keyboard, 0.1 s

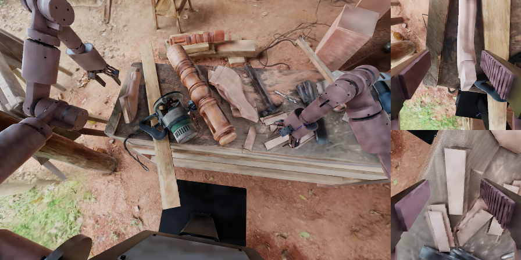R 323 670 234, -1 100 0, -40 0 92, 59. L -403 537 457, -1 100 7, 100 0 5, 61. Camera 740, -6 92 39, 100 7 0

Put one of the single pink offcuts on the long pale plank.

R> d1 f5 x10
